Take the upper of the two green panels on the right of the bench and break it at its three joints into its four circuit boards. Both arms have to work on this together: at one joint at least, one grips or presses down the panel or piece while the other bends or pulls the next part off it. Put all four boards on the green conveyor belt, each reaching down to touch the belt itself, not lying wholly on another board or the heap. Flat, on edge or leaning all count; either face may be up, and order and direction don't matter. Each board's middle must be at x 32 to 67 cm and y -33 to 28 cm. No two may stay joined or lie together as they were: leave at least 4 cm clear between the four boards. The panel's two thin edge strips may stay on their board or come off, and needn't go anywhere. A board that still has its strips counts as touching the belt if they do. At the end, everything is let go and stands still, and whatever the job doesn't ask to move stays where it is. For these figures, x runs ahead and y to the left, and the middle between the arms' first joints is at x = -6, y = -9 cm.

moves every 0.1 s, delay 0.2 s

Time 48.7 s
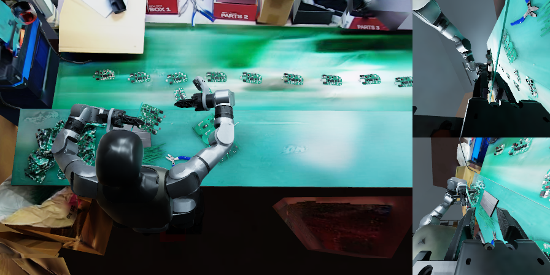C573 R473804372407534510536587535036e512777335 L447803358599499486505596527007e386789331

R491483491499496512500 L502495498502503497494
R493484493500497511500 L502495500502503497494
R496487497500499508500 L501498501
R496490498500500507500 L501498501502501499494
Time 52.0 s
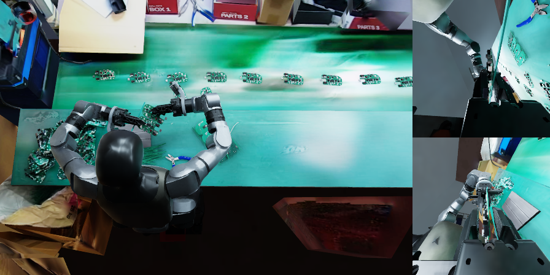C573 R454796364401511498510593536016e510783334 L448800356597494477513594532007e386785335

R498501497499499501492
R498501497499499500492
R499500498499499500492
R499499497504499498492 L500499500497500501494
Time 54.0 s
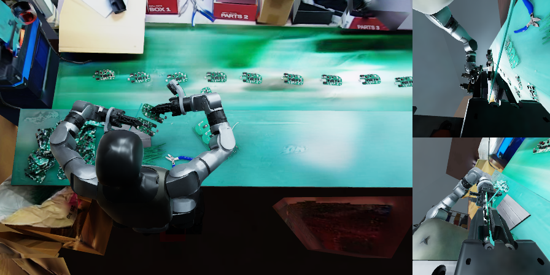C573 R453794363402520500517584551008e513781332 L445802357598496479508598519007e386783335

R502498504 L499502499
R502498504
R502498504
R501499503
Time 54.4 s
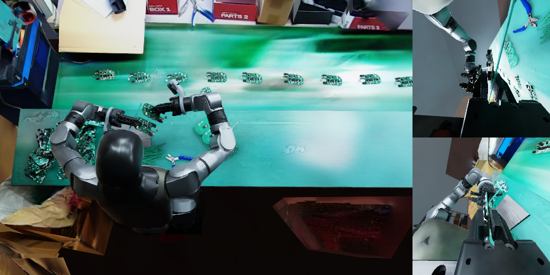C573 R454794363402520500517584551008e513781332 L444803357598496479508598520007e387783335

hold
hold
hold
hold
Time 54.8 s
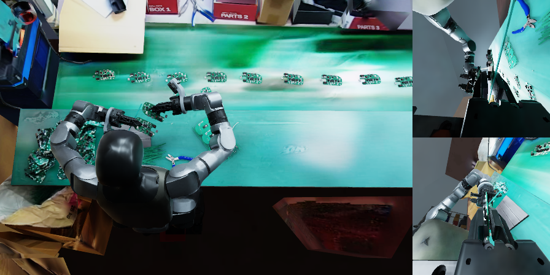C573 R454793364402520501518584552008e513781332 L444803357598497479507598520007e386783335

R505503510501504497492 L495500502499496502494
R509505520501508494492 L489501505497491503494
R512509531502512491492 L484500507495486504494
R514512536502514488492 L482500508493483504494
R510512526501510491492 L488498506495488502494
R503518524501511491492 L489497506495487501494
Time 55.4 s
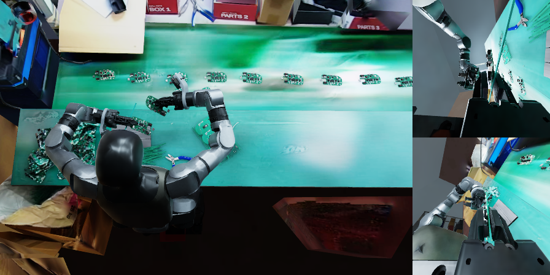C573 R456794371404526511528581551008e512779334 L439805359599503490499598517007e382782332

R496526525501513489492 L485499507494485503494
R495519520502510492492 L486498506495487502494
R492520518502510493492 L490496506496489501494
R487525517502510492492 L488498506495487502494
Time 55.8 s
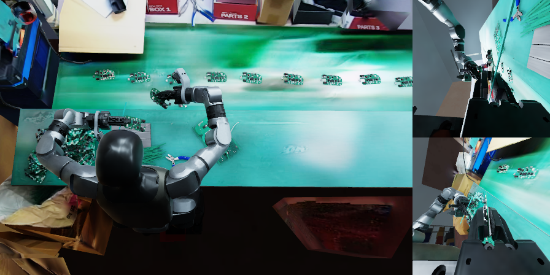C573 R457801380411538525545575548008e509780336 L434806361599509507490599510007e377781326

R484526516501510492492 L486499506495486502494
R484525518502511491492 L486498507495486502494
R484528519502512491492 L485498508496486503494
R484527517502511492492 L485498508496486503494
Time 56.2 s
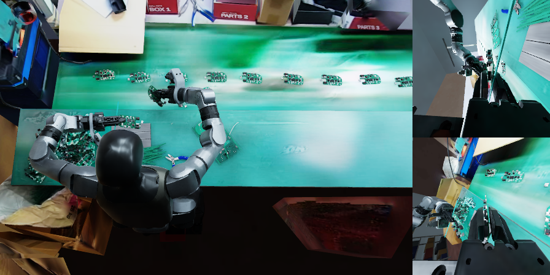C573 R452810386418546536558569543008e505784337 L429806363597514520485599503007e373779321

R485528518503511491492 L486499509495485502494
R486532519503512489492 L485500512495484503494
R487529515502510490492 L486500511495486502494
R491531513502511489492 L485501515495484503494
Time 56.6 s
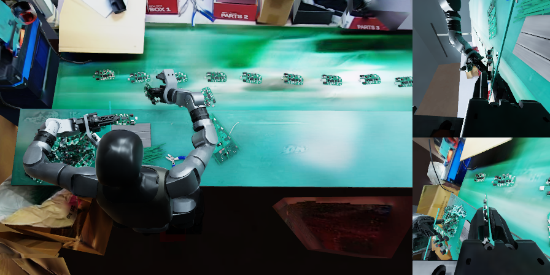C573 R445819393428551547569563536008e498788338 L424807365591522535479598495007e370776317

R491533513503513487492 L484505519494482504494
R491531510503511489492 L481507524493479506494
R495528507503508490492 L481509525492478506494
R500521504502504493492 L480510525491478506494
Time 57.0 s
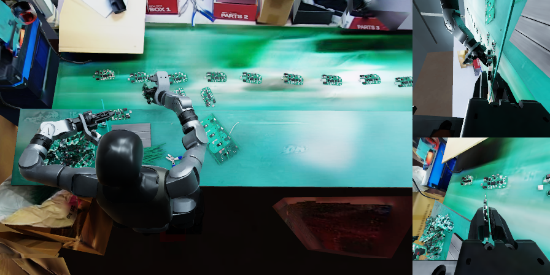C573 R440829398442558558580554526008e490792338 L419808371582529550475596486007e369774314

R498515500501501495492 L481510525491478506494
R498508499501499497492 L480510525491478506494
R496503498 L480509526492478506494
R496501498501498499516 L479509526493478506494
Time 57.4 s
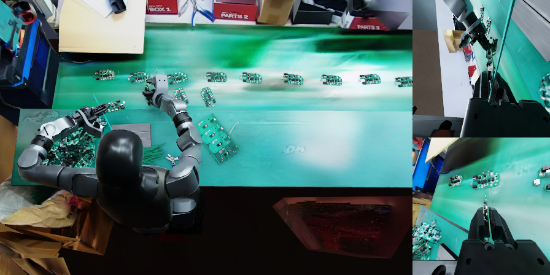C573 R441836400451561562585548520008e486793337 L413812380565541565472591470007e369773314

R495500498501498499516 L480509525493478506494
R496500498501498499530 L480509524492478507494
R496500498501497499520 L480509525492478507494
R499500498501498499527 L478510524492478507494e508515512
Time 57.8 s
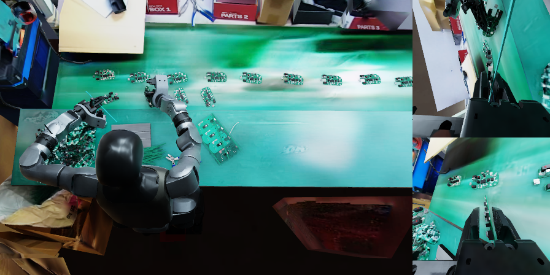C573 R441837400451561562585548520026e486793337 L406815389543551574474586457007e369774315

R503500499501499499518 L477511523492478507494e510516514
R507498498501499499513 L474507526494478508494
R510499496500499499505 L473506526494478509494
R513493490 L477509521493478508494
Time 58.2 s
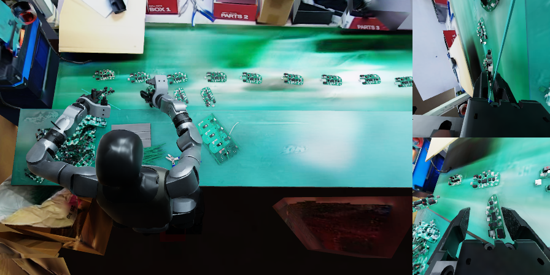C573 R441837400450560563585547522057e487794337 L402819397521561576480579442007e373779321

R514486486 L478513516492477509494
R513476484e520511484 L484513510493480508494
R509473485e515509487 L487511505495484507494
R508474488 L487508503496487506494
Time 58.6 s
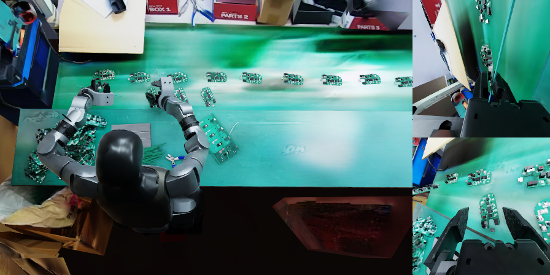C573 R447835396452562562586545522060e493796334 L397822404498568573489573432007e379782328

R510480491 L492505503497490505494
R505484491 L494504502498492504494
R504487493 L495504501499494504494
R504489494 L496503502500495503494
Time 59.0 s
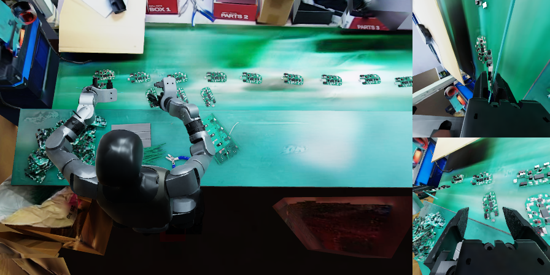C573 R450828392451561562586545523060e497798330 L395825405484572568495568427007e383784332

R504491494 L496502503500496503494
R504493495 L496501502500497502494
R503494495 L497501502500497502494
R502496497 L498500502
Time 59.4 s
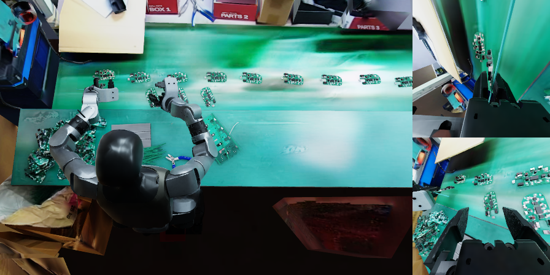C573 R452824391451561562586546523060e499798329 L394827406478572566497567426007e385785334

R501498498 L498501502
R501499499 L498502502
L499502502
L499501501
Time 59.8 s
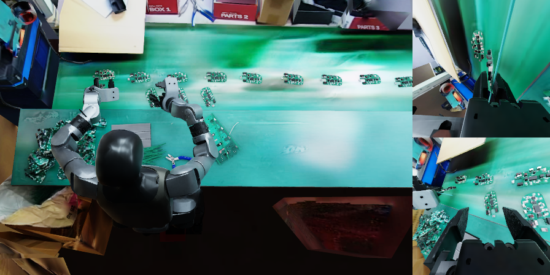C573 R452823390451561562586546523060e500798329 L394828406476572565498566425007e386786334

hold
hold
hold
hold
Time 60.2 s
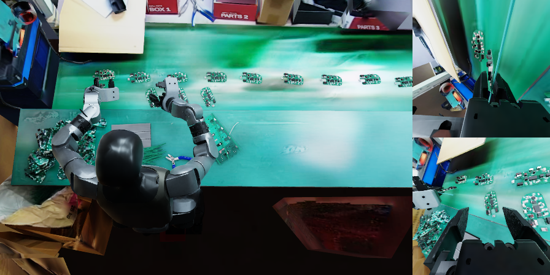C573 R452823390450561562586546523060e500798329 L393828406476572565499567426007e387786334

hold
hold
hold
hold
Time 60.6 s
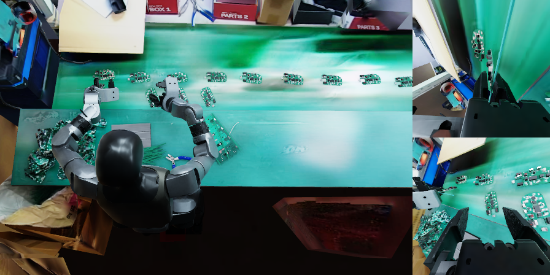C573 R452823390450561562585547523060e500798329 L393828406476572565498567426007e387786334

L500501497500500500521
L500502493500500500521
L500504488500500500516
L499505486
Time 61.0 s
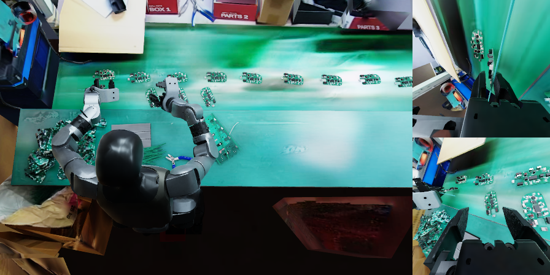C573 R452823390450561562585547523060e500798329 L393829405476572565497567426018e386786334

L500508485
L500508485
L499507485
L500506485
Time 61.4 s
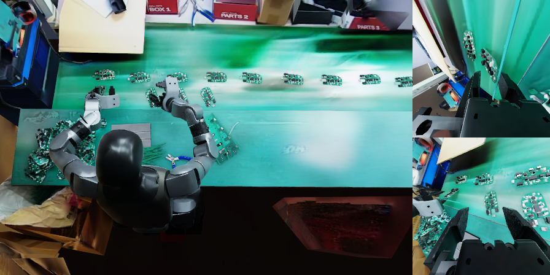C573 R452823390450561562585547523060e500798329 L393832400476572565497566425027e384788331

L500502485
L500497484
L500483486501499500512
L500472488501499500512
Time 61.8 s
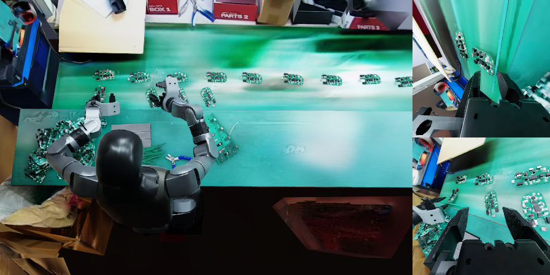C573 R452823390450561562585547523060e500798329 L393835394476572565497566425027e382789327

L501466492500500499518
L503464495501501499512
L503477497500500499506
L502489498
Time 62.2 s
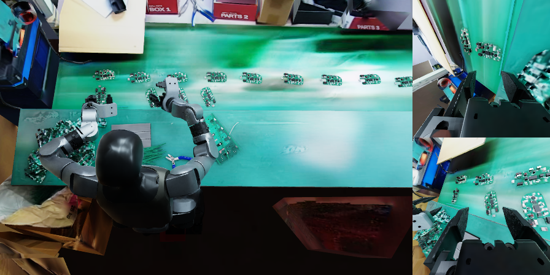C573 R452823390450561562585547523060e500798329 L393826390475572565497567425047e378786325

L500497500
hold
L499498501
L499498501
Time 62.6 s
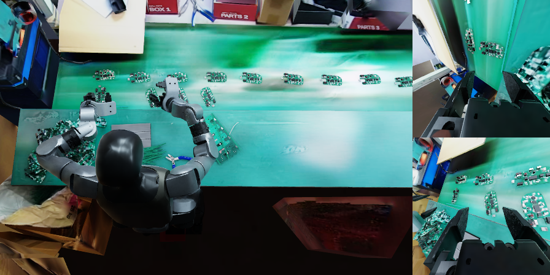C573 R452823390450561562585547523060e500798329 L393822389476572565498566425050e377783326

L499498501
hold
hold
hold
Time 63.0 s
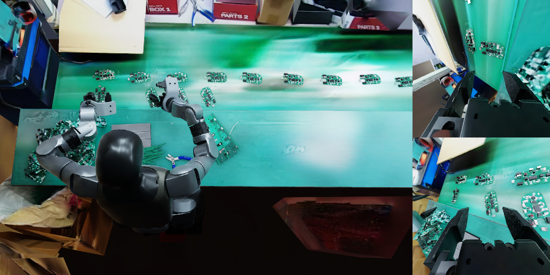C573 R452823390450561562585547523060e500798329 L393822390476572565498566425050e377783326

hold
hold
hold
hold
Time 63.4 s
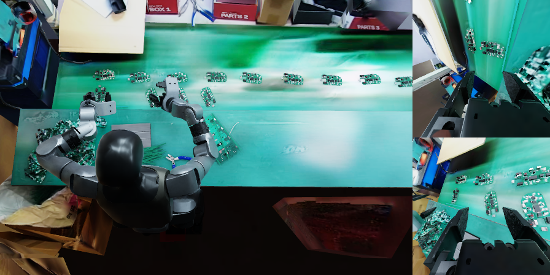C573 R452823390450561562585547523060e500798329 L393822390476572565498567425050e377783326

hold
hold
hold
hold
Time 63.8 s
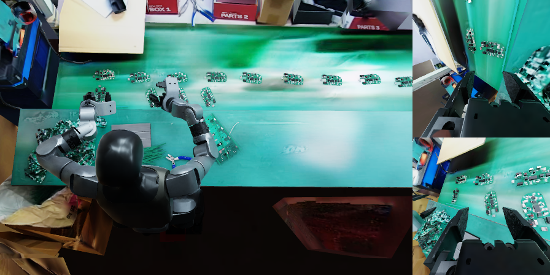C573 R452823390450561562585547523060e500798329 L393822390476572565498567425050e377783326

done
